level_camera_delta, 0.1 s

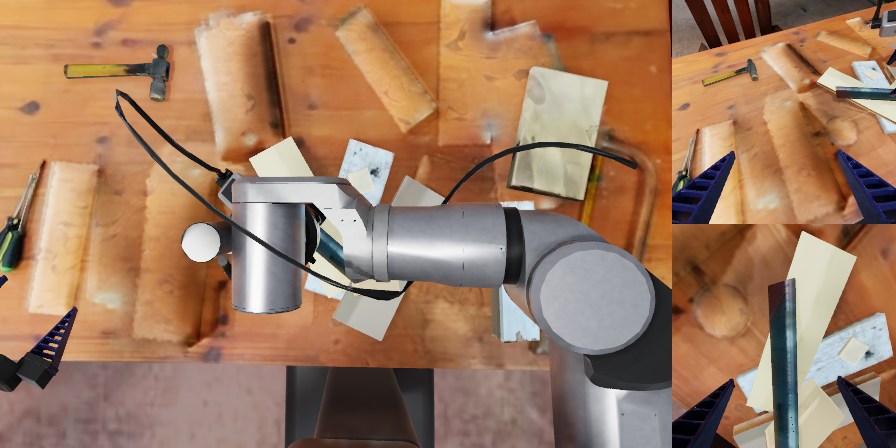R -85 682 51, -8 99 15, 64 -6 77, 102. L -413 552 -49, 31 59 75, 92 0 -38, 103. Camera 833, -4 100 8, 100 4 0

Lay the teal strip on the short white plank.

R501513499500499500461
